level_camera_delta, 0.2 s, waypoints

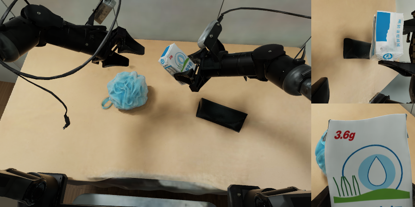R 81 487 335, -74 58 34, 48 9 88, 65. L -63 431 335, 81 58 10, 59 -80 -13, 73. Camera 699, 0 91 41, 100 0 0

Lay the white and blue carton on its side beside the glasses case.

R600510510470570484459 L482486496501500502501
